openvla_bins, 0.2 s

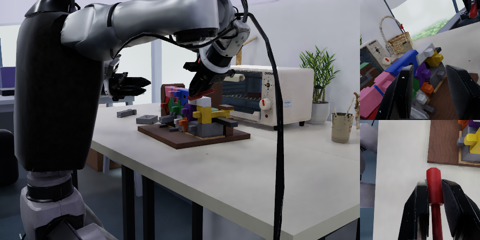R 34 -58 795, -38 61 70, 82 -13 56, 14. L -94 -88 971, 94 4 -34, -30 59 -75, 33. Camera 236, 0 -98 -19

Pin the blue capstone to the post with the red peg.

116 127 132 119 113 121 0 134 137 108 113 139 134 104
